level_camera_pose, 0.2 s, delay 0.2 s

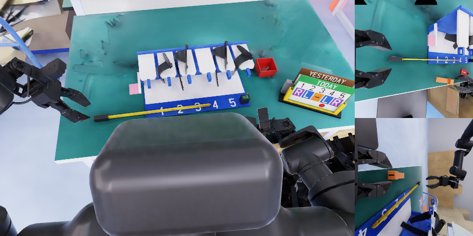R 94 744 356, -95 31 5, 5 0 100, 39. L -316 703 430, 48 87 7, 15 0 -99, 52. Camera 775, 0 87 50, 100 0 0
R523686339405531505505500600039 L421676357548587507515500401052

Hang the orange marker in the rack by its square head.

R518688340405531505505500600048
